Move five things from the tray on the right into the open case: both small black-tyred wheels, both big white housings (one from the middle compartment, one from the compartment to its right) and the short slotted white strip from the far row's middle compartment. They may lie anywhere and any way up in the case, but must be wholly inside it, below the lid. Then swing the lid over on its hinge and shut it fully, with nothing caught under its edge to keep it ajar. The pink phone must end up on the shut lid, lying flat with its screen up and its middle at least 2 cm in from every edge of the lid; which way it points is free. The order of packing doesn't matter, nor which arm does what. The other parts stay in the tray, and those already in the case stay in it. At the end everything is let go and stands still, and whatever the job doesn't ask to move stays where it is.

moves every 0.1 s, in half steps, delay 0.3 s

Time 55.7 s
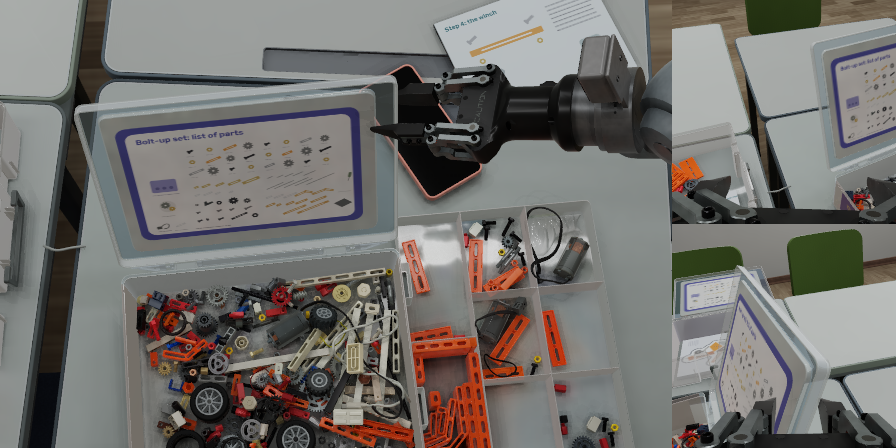C570 R510741365411541518522507597033e635678291 L409725299527557577594501466101e418688155

R506492428525486497500e536512455
R504494433521488498500
R503500431521488496500
R506506426523486497500
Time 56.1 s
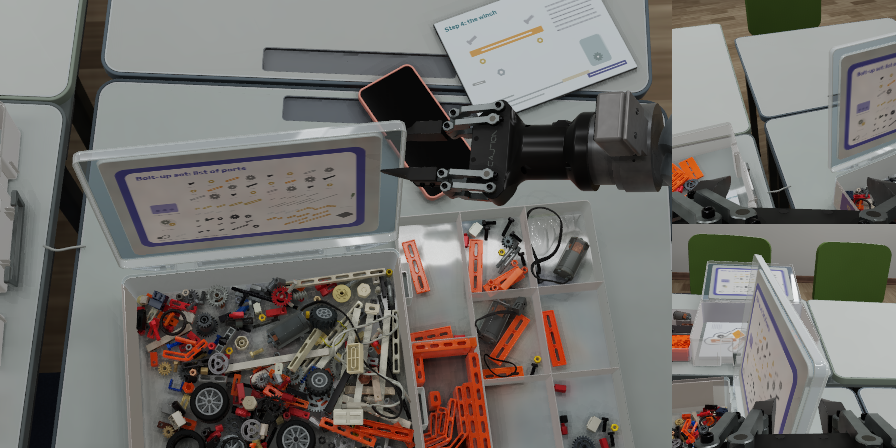C570 R512739353410541516513489599033e641676284 L409725299527557577594501466101e418688155

R506508434519488498500
R506514436521488496500
R507522430526486495500e523518458
R506522436519488498500e518520463
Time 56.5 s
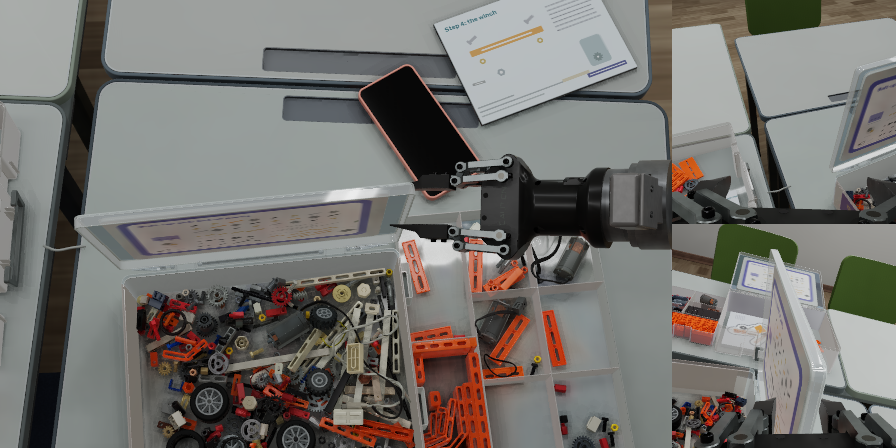C570 R513738340410541515504473596033e647677276 L409725299527557577594501466101e418688155

R503524439518488500500
R505530438525486499500
R506530444518488500500
R503536447518488500500
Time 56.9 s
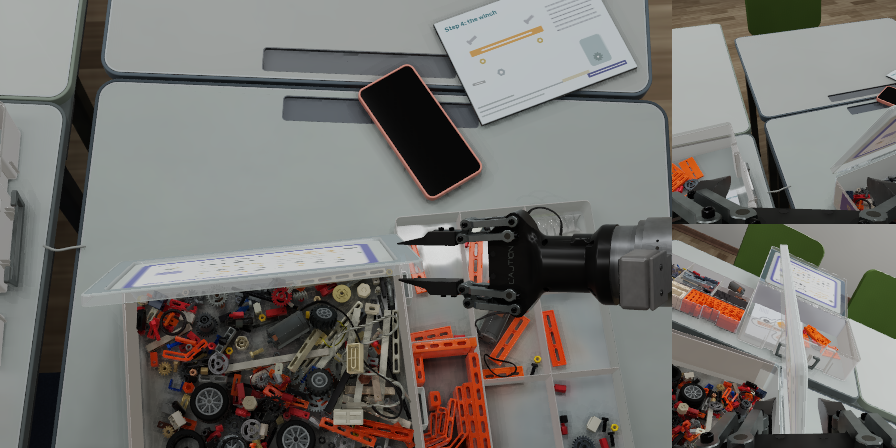C570 R515742328410541514495457590033e651679269 L409725299527557577594501466101e418688155

R504544446527488500500
R503542449518490500500
R502544451518488502500
R502550453526486502500e503528488
